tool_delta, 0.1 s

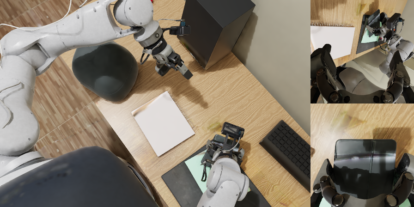R 256 935 92, 22 85 49, 93 -3 -37, 116. L 75 742 304, 55 71 -44, 56 -71 -44, 100. Camera 974, 0 96 27, 100 0 0

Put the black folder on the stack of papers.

R507501494500502500476 L500500500500500500501
